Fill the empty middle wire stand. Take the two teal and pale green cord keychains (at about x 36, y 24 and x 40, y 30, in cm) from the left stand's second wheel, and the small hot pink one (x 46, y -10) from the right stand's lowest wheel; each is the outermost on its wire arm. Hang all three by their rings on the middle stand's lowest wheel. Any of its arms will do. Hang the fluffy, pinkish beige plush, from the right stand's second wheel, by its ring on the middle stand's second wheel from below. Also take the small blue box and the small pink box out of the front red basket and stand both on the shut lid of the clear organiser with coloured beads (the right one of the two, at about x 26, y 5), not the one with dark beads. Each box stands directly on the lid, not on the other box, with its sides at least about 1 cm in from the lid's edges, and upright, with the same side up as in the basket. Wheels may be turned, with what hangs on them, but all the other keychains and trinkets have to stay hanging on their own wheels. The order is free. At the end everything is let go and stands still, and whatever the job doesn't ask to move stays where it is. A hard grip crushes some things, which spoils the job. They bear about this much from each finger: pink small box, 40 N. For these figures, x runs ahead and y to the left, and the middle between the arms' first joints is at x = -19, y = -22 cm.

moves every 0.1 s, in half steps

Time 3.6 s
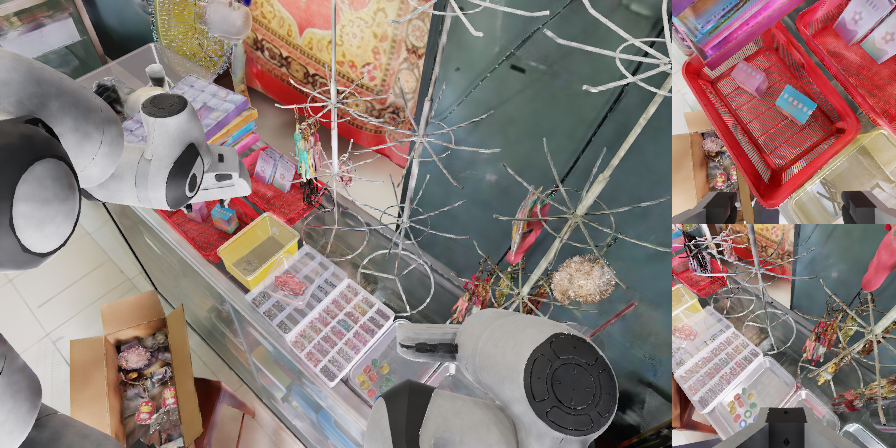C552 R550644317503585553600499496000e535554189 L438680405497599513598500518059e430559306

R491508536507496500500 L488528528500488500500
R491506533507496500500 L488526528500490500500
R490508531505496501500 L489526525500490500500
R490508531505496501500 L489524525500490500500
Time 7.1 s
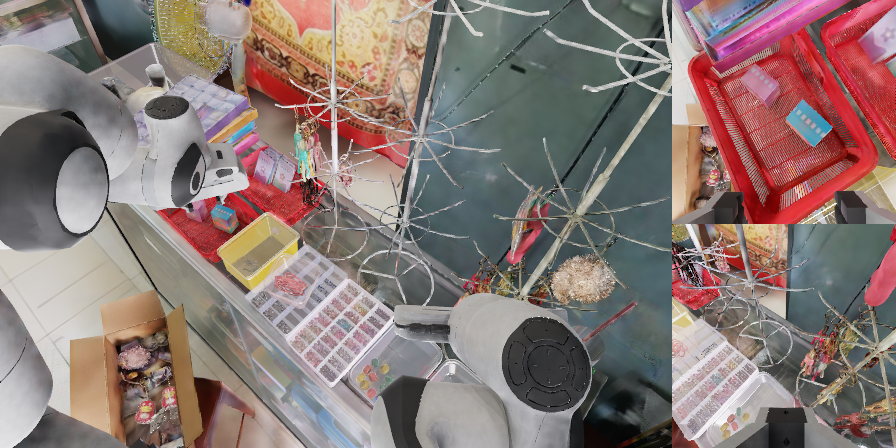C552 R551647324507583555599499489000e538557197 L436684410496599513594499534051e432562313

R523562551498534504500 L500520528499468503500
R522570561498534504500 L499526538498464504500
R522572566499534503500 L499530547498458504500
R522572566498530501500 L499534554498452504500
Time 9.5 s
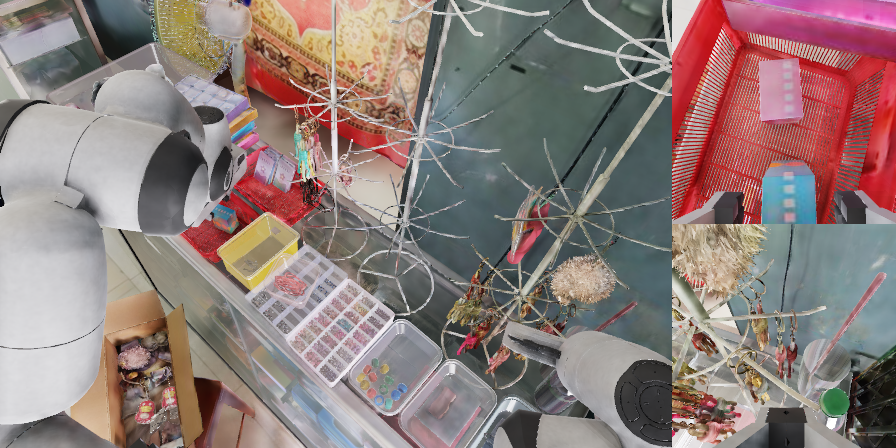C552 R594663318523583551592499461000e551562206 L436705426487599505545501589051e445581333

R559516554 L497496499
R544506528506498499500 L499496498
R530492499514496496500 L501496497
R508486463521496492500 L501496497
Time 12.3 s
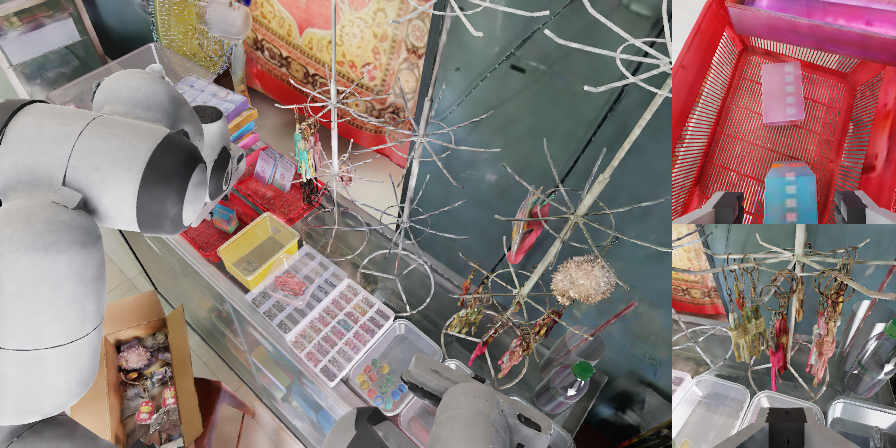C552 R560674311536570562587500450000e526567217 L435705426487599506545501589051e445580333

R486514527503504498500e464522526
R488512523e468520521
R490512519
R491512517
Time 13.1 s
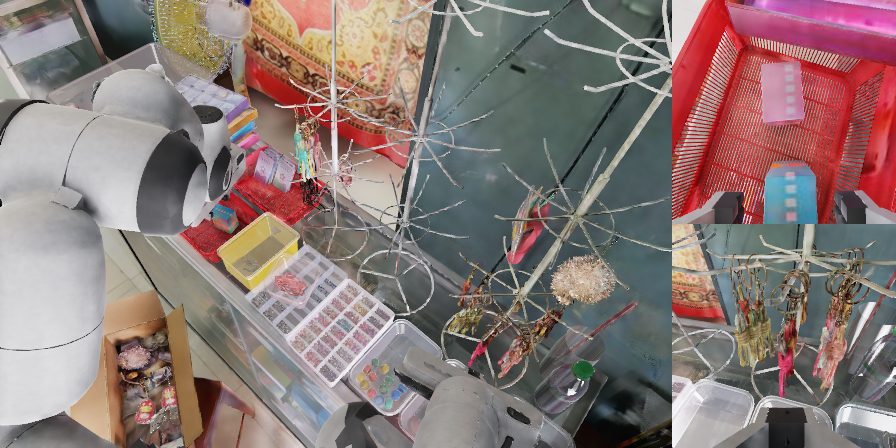C552 R559675314538569562586500449000e522569219 L435705426487599506545501589051e445580333

R496506505
hold
hold
hold
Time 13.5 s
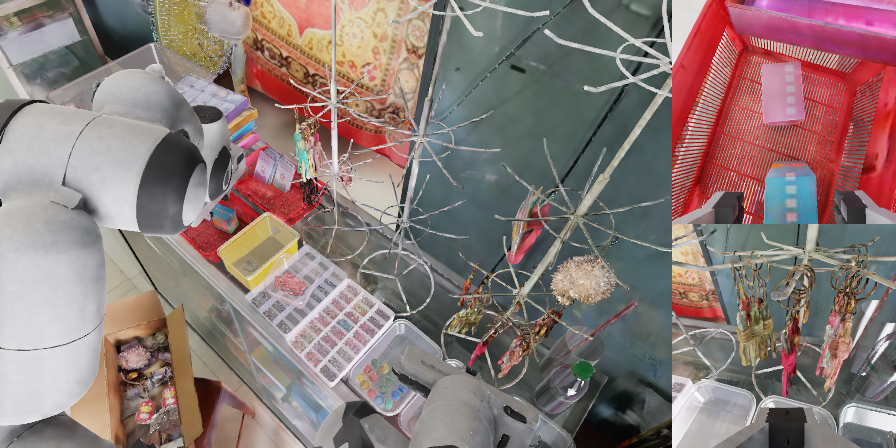C552 R559676314538569562586500448000e522570220 L435705426487599505545501589051e445580333

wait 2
L500510500
L498518501
L497524502
L495530503
L496532505
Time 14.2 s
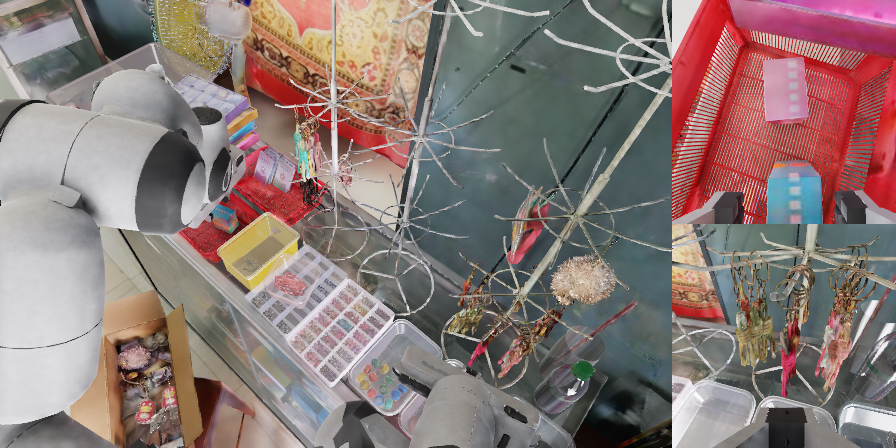C552 R559676315538569562586500448000e522570220 L435706425488599505545501589051e444581334

L495534507
L497534511
L498536513
L498530513
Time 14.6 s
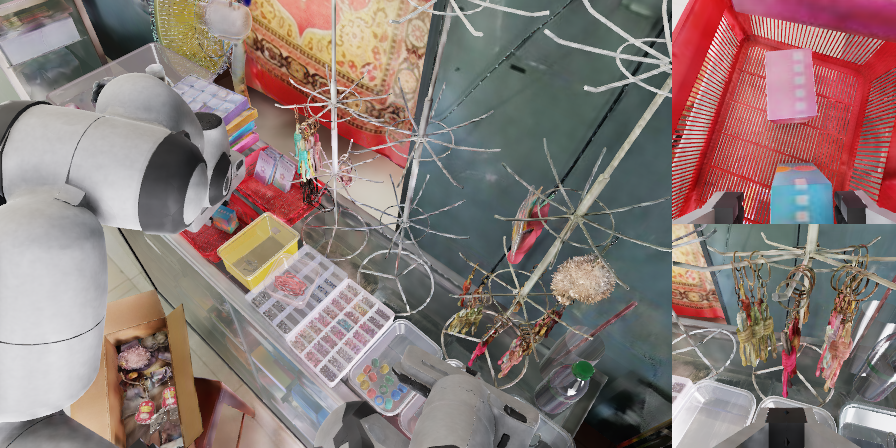C552 R559676315538568562586500449000e522570220 L435709425488599504545502589051e444582335

L499524514
L499518514
L500514516
L498514517
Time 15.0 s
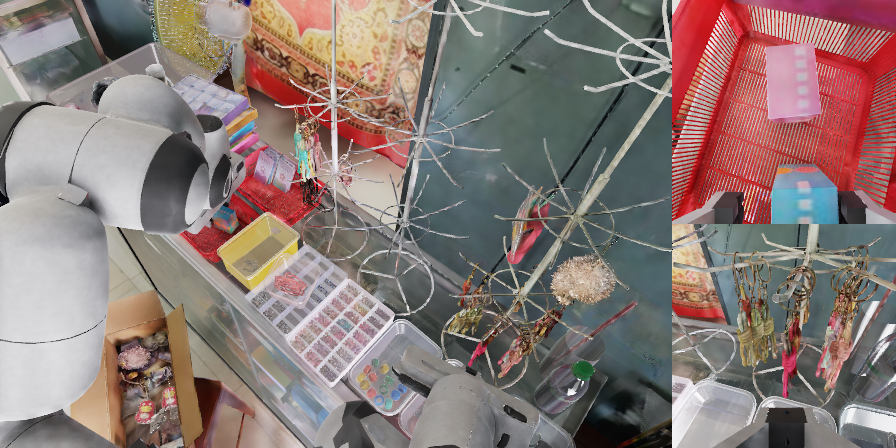C552 R559676315538568562586500449000e522570220 L435710424488599504545502589051e444583335

L500514516
L499512514
L500510512
L500506507
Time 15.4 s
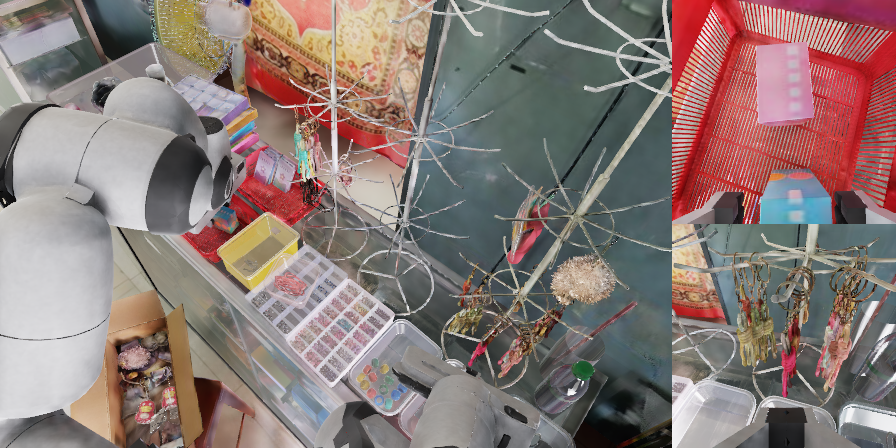C552 R559675314538568562586500449000e522569219 L435711426487599505545501589051e445584336

L499502505
hold
hold
L499496498
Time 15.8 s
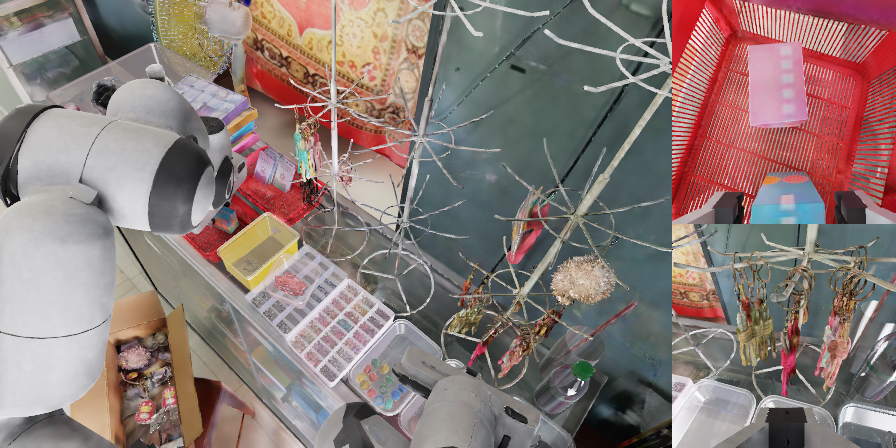C552 R559675314538569562586500449000e522569219 L435712427487599506545501589051e445585337

L498496497
L498498497
L498498497
L498498497
L498498497
L498498497
L501498497
L501498497
L501498497
L501498497
L501498497
L501498497
R500500500500500500535 L501498497500500500495
R501500502500500500535 L501498497500500500495
R501500502500500500528 L501498497500500500495
R500500500500500500507 L501498497500500500495
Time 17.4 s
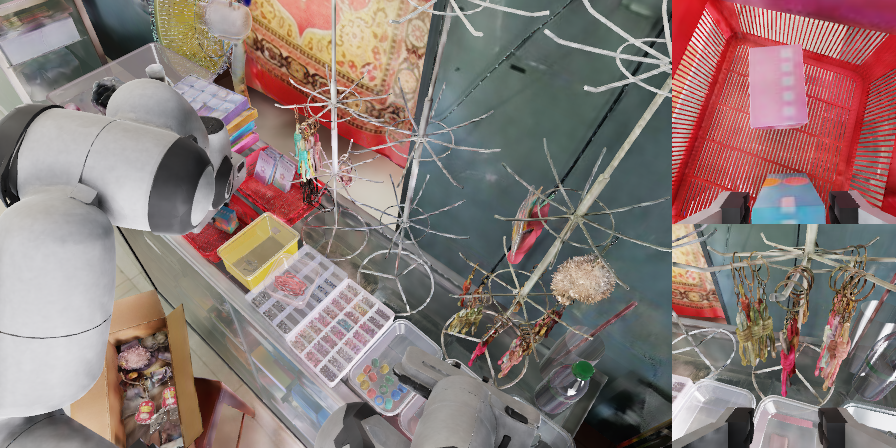C552 R559676314538569562586500449036e522569219 L434712427487599506545501589039e445585337

L501498497500500500495
L501498497500500500495
L501498497500500500495
L501498497500500500495
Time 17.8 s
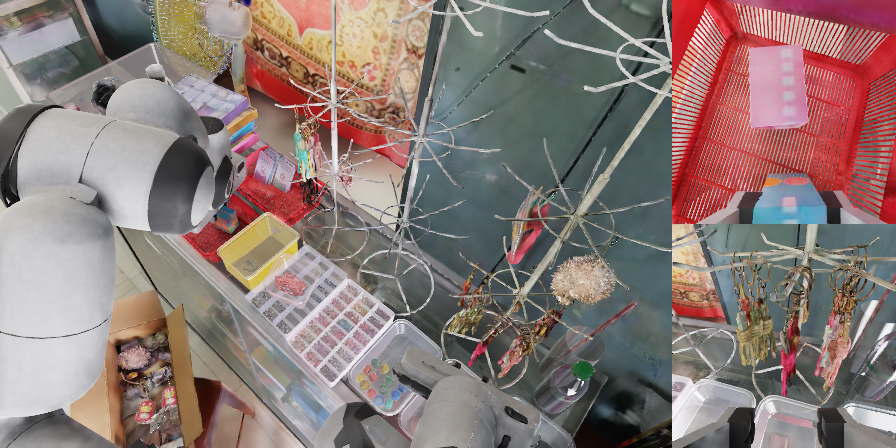C552 R559676314537569562586500449035e522569219 L434712427487599506545501589030e445585337

L501498497500500500495
L501498497500500500495
L501498497500500500495
L502498499500500500495
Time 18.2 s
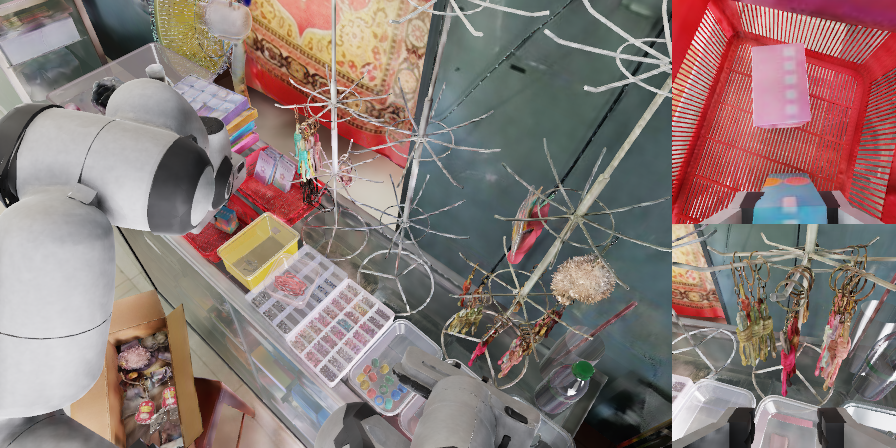C552 R559676314537569562586500449035e522569219 L435711426487599506545501589027e445584337

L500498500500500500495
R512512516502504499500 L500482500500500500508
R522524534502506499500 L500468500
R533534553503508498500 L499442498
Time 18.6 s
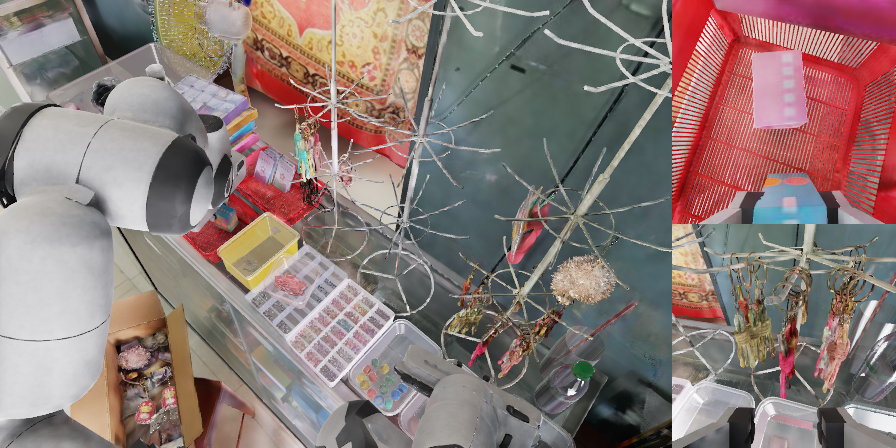C552 R559676315538569562585500448035e522569220 L435710427487599506545500589027e445584336

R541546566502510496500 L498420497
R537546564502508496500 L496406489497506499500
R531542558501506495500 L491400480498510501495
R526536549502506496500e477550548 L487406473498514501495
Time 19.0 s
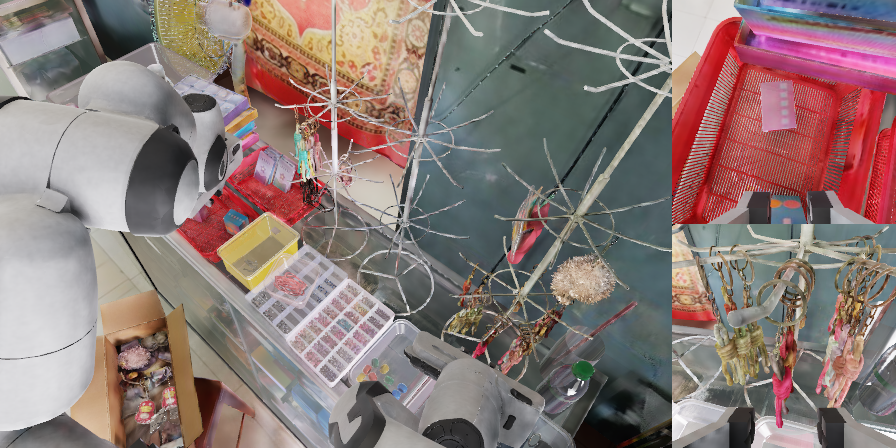C552 R564680322539568561584501445035e523575226 L434696427488599507547499588015e443577330

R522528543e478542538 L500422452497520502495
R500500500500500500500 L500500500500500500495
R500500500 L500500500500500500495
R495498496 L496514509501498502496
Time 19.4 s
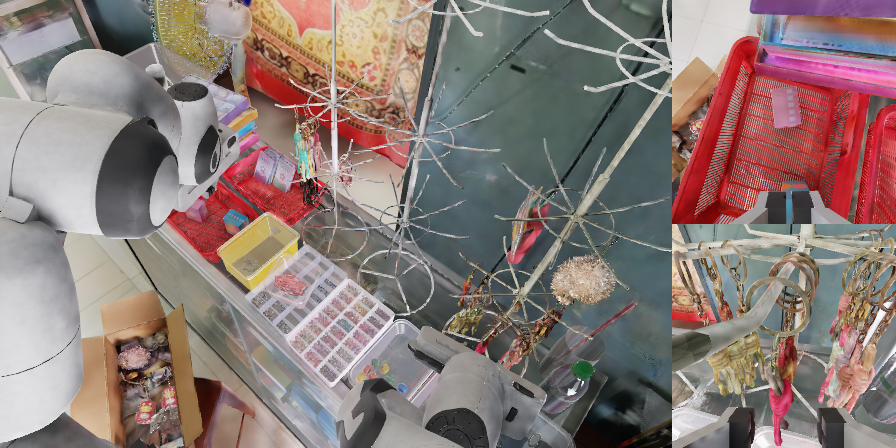C552 R566681324539568561584501445035e522576228 L434690424490599508550498587002e441572325

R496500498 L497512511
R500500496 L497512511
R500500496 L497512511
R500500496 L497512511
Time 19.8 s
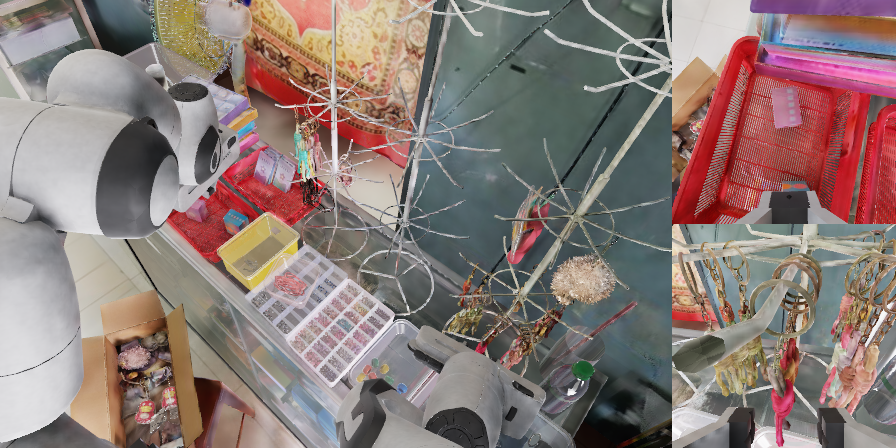C552 R566681324539568561584501445035e522576228 L434690424490599508550498587000e441572325

R501508502501504497500 L513518506499500503540
R501514506502504496500 L529526502499500503540
R506518515502504496500 L547540498500500504533
R512522521501504495500 L558548496500500504512
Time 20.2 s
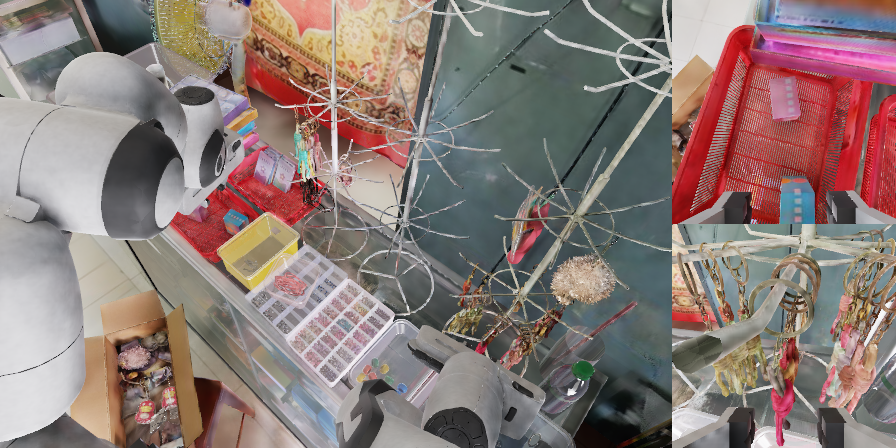C552 R566681324539568561583501445035e521576228 L436692423489599507550499586042e442572325

R515520526501504495500 L554548497
R512516525 L537548500
R509514523 L521546504
R504512519 L510542506
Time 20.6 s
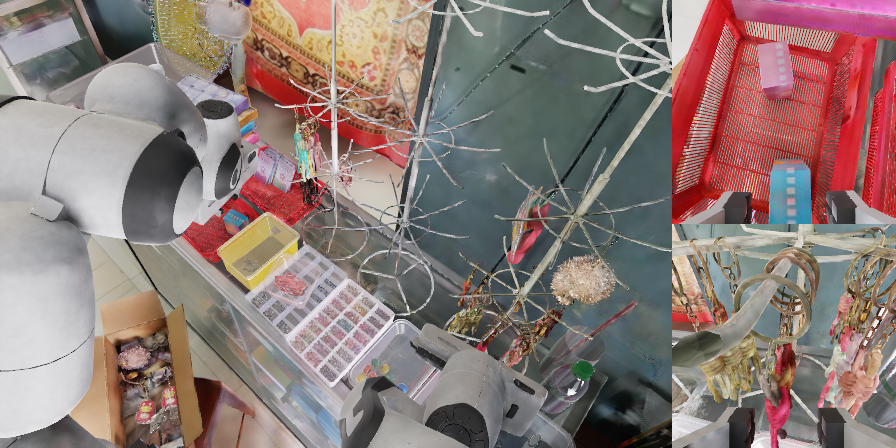C552 R567682325540568561583501444035e521578229 L443699422488599507552500586042e446575327

R503512517 L507536508
R502512515 L508532509
R504512514e476520514 L508530509
R503512512e477520511 L507528512500496500500
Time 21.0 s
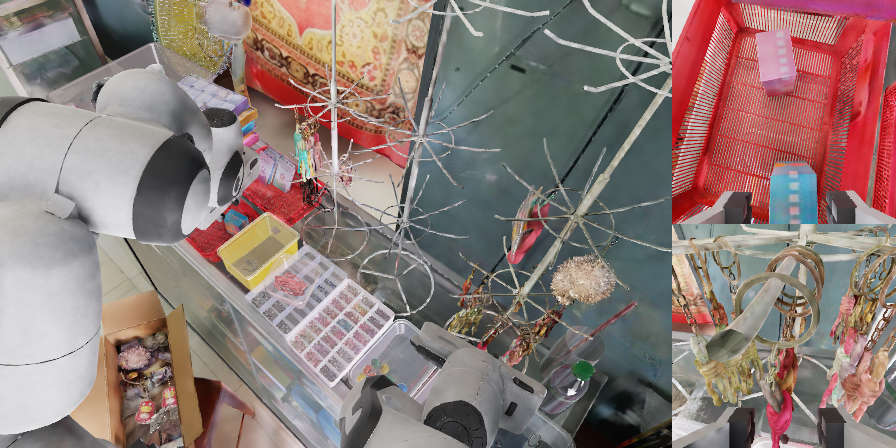C552 R568682326541568561583500444035e520579230 L443702421487599507552501586042e447577329

R501510509 L507528512
R499506505 L506526515
L507520517
R503498501 L507516517
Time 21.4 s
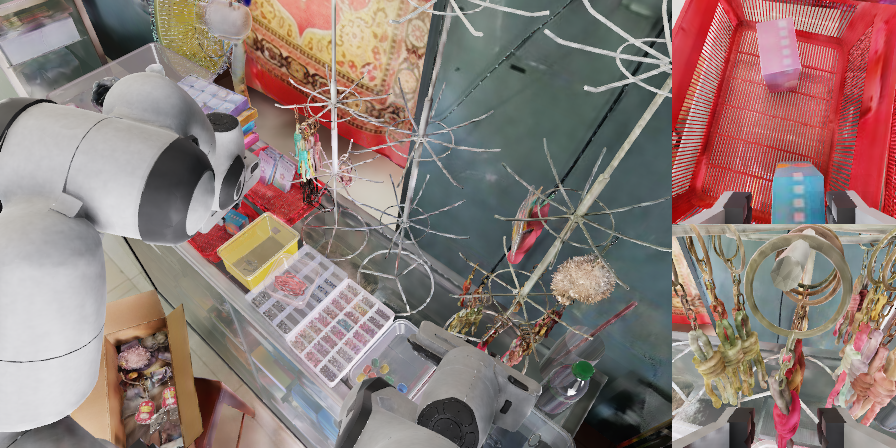C552 R567684328542567561582500443035e518581231 L443705421487599506552502586042e448578330

R503496498 L506512518
R502496496 L506510518
R500496496 L506510518
R500498496 L506510518
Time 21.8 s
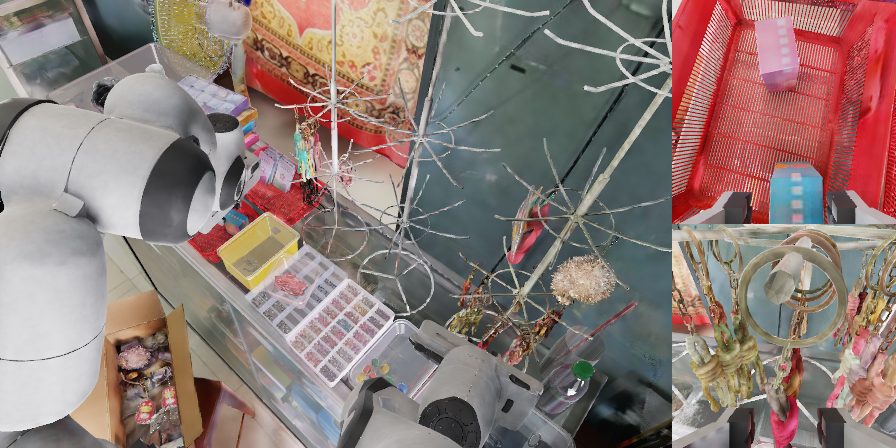C552 R568683328542567561582499443035e518581231 L443705421487599506551501586042e448579330

R500498496 L505508516
R500498496 L504508511
R500498496 L502504508
R500498496
